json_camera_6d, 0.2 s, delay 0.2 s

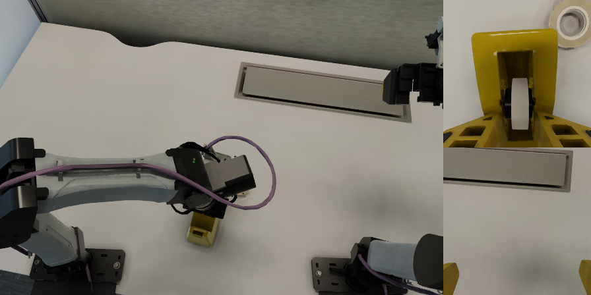R 357 -96 606, 2 0 100, 100 6 -2, 94. L -31 118 754, 6 25 97, 95 27 -13, 26. Camera 792, 0 -47 -88
{"right": {"position": [0.357, -0.096, 0.606], "rotation": [0.064, -0.998, -0.002, 0.998, 0.064, -0.015], "gripper": 0.094}, "left": {"position": [-0.031, 0.118, 0.754], "rotation": [0.292, -0.931, 0.218, 0.954, 0.268, -0.132], "gripper": 0.026}}

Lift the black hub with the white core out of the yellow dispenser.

{"right": {"position": [0.357, -0.096, 0.606], "rotation": [0.064, -0.998, -0.002, 0.998, 0.064, -0.015], "gripper": 0.094}, "left": {"position": [-0.029, 0.113, 0.757], "rotation": [0.281, -0.939, 0.200, 0.957, 0.258, -0.132], "gripper": 0.020}}
